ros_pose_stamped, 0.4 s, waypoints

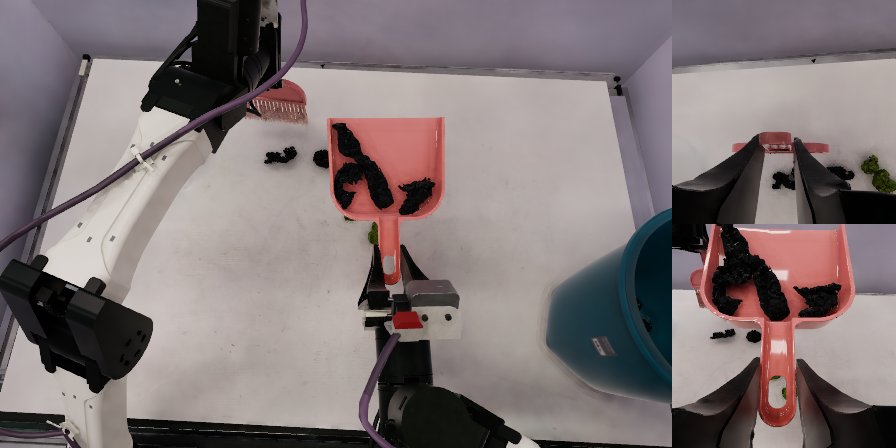R 291 -59 261, 100 7 5, 7 -100 -4, 25. L 606 128 224, 87 -7 -49, -8 -100 0, 21. Camera 147 2 763, 34 1 -94, 4 -100 1
right_pose: {position: {x: 0.2908, y: -0.0592, z: 0.2609}, orientation: {x: -0.690, y: -0.011, z: -0.723, w: 0.040}}
right_gripper: {position: 0.0253}
left_pose: {position: {x: 0.6056, y: 0.1280, z: 0.2239}, orientation: {x: 0.863, y: -0.033, z: 0.504, w: 0.020}}
left_gripper: {position: 0.0210}

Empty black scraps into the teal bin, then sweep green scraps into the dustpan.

right_pose: {position: {x: 0.2702, y: -0.1252, z: 0.2664}, orientation: {x: -0.709, y: -0.011, z: -0.706, w: 0.000}}
right_gripper: {position: 0.0000}
left_pose: {position: {x: 0.6056, y: 0.1280, z: 0.2239}, orientation: {x: 0.863, y: -0.033, z: 0.503, w: 0.019}}
left_gripper: {position: 0.0000}
